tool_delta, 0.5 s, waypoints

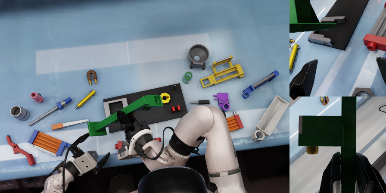R -61 754 170, -54 39 75, -72 -68 -16, 16. L -149 913 102, 56 48 68, 62 31 -72, 83. Camera 952, 0 96 28, 100 0 0

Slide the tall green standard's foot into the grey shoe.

R537491516534496443484 L497502500500499499501
